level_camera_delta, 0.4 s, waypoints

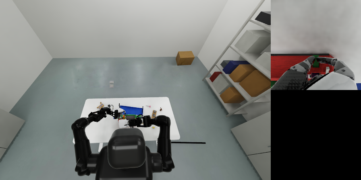R -106 1083 385, -1 99 16, -100 -1 -1, 2, tips -1 133 189, -1 159 210, -15 121 160, -37 126 155, -59 132 151. L -106 1043 479, 56 75 -35, 53 -1 85, 28, tips 6 105 200, 7 167 213, 18 115 159, 40 119 155, 62 123 151. Camera 1141, 1 77 63, 100 -2 0

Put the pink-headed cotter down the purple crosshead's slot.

R547426535493528511533t500491504i501512501 L453462516506497506508t500500500i500500500
